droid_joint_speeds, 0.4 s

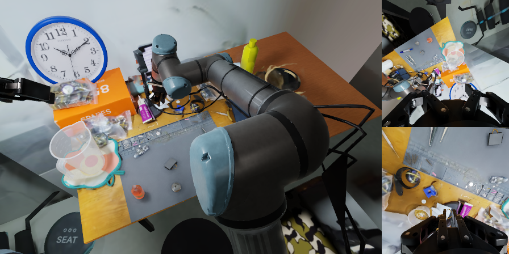R joints 113 -44 66 -122 -82 -24, 680 171 71, 10 20 -97, -74 67 6, 20. L joints 72 -126 111 -103 -82 -16, 377 355 432, 49 -2 -87, 2 100 -1, 88. Camera 85 -1 769, 56 4 -83, 4 -100 -2

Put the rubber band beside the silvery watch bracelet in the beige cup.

[-0.11, 0.11, -0.15, -0.03, 0.06, -0.27, 0.89, 0.00, 0.00, 0.00, 0.00, 0.00, 0.00, 0.00]
